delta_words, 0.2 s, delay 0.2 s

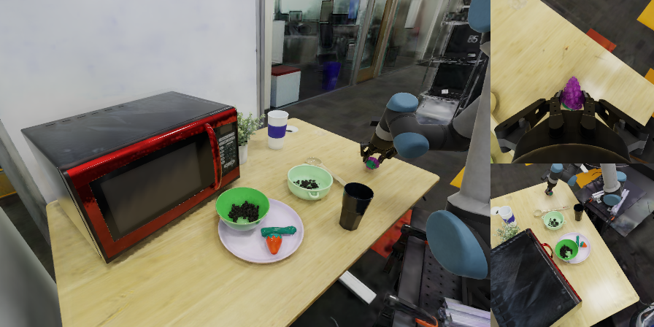R 500 514 822, 10 93 36, 97 -1 -23, 40. Camera 561, 0 54 84, 100 0 0

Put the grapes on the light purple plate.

R left 90 up 63 near 66 ccw 24 close 40
